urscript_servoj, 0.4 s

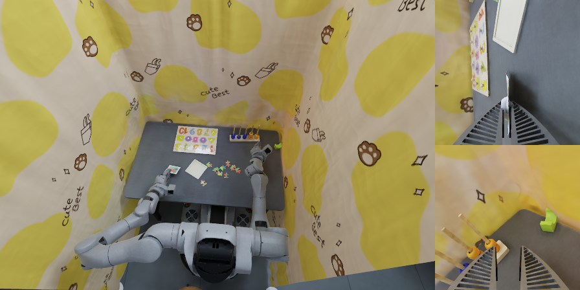R joints -78 1 -3 -110 49 -32 -54, 688 -258 108, 82 -24 -52, -50 -74 -45, 37. L joints 140 70 -10 -130 27 28 0, 473 335 40, 86 -10 -50, -50 5 -86, 9. Camera -159 3 1384, 54 2 -84, 8 -100 2
servoj([-1.3698, 0.0231, -0.0547, -1.9202, 0.8469, -0.5618, -0.9388]) # right
rq_move(176) # right
servoj([2.4428, 1.2236, -0.1686, -2.2647, 0.4702, 0.4945, -0.0038]) # left
rq_move(235) # left

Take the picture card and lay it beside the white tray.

servoj([-1.1665, 0.0535, -0.0533, -1.6309, 0.6120, -0.5950, -1.0353]) # right
rq_move(174) # right
servoj([2.3978, 1.1755, -0.1026, -2.2288, 0.5335, 0.4693, -0.0020]) # left
rq_move(204) # left
